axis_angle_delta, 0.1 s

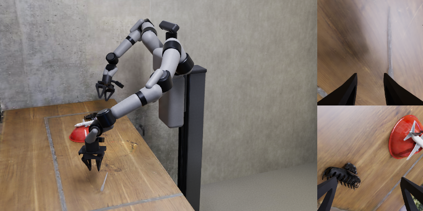R 337 -296 148, 32 38 -87, 57 66 49, 85. L 533 366 70, -3 -1 -100, -87 49 2, 34. Base. Camera 766 1705 836, -34 -88 -34, -93 36 0

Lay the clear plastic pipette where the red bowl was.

right position: 0.0 0.0 0.0; rotation: 0.85 -0.45 -0.27 0.1; gripper: 8.6
left position: -0.1 1.4 0.0; rotation: 0.05 -0.37 0.93 1.3; gripper: 3.6
base: 0.0 0.0 0.0
